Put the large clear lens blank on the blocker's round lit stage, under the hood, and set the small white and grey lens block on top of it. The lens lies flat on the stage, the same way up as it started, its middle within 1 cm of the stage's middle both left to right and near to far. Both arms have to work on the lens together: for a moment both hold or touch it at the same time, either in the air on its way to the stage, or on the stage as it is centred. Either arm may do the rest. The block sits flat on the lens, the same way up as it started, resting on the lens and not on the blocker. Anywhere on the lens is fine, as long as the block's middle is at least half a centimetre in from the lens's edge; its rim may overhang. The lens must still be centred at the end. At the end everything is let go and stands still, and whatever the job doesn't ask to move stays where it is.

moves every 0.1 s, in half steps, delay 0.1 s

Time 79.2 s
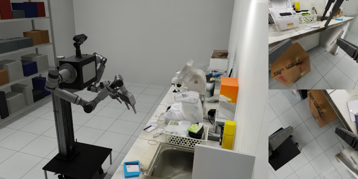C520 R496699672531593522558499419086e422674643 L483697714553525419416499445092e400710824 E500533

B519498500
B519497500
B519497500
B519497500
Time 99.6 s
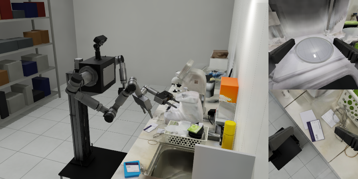C520 R525692638535591522552501414084e461679627 L585685667577525441439500420079e483694763 E500533

L489470510
L459478530503502503500
L434486549506502506500
L424494556506502511500
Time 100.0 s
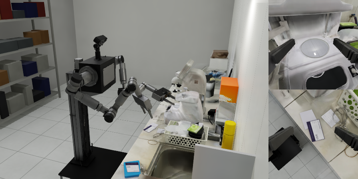C520 R525692638536591522551501414084e461679627 L579680672576527441439500421079e482695765 E500533

L422494557505502509500
L433502560507502508495
L443506565507502508495
L467518574508500510489
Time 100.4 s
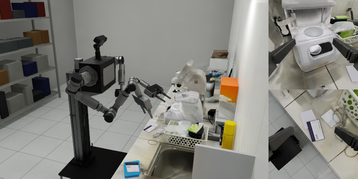C520 R525692638536591522551501414084e461679627 L564680684573535442438500422076e475701771 E500533

L487534582508500510489
L504542589508500510489
L512548593508500510489
L514546594508500510489
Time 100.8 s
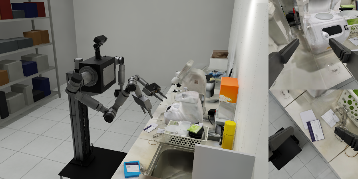C520 R525692638536591522551501414084e461679627 L561686699571543443438500422061e473704779 E500533

L514546594509500510489
L513546592509500510489
L513546592508500510489
L515548590507500508492
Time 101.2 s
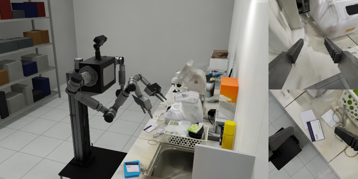C520 R525692638536591522551501414084e461679627 L564697719567551446438500422043e475707793 E500533

L515550585507500508500
L516544554506500506500
L516534522
L512528504
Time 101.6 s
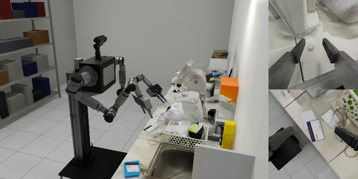C520 R525692638536591522551501414084e461679627 L568707736564558450438500421036e475708807 E500533

L511524503
L508516499
L506508500
hold
